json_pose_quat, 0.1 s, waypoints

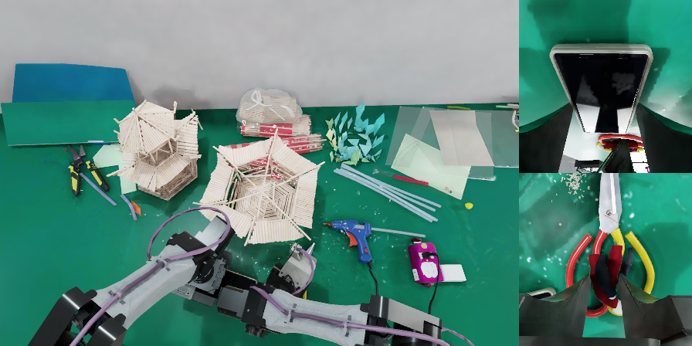R 166 -33 19, 48 -36 -80, -58 -81 2, 35. L 189 127 16, -3 1 -100, 93 -37 -3, 79. Camera 67 39 889, 44 -3 -90, -3 -100 1
{"right": {"position": [0.166, -0.033, 0.019], "rotation": [0.105, 0.904, -0.286, 0.300], "gripper": 0.035}, "left": {"position": [0.189, 0.127, 0.016], "rotation": [0.014, -0.826, -0.563, 0.009], "gripper": 0.079}}

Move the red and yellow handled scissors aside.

{"right": {"position": [0.159, -0.051, 0.073], "rotation": [0.075, 0.921, -0.234, 0.304], "gripper": 0.000}, "left": {"position": [0.195, 0.131, 0.071], "rotation": [-0.020, -0.852, -0.524, -0.005], "gripper": 0.038}}
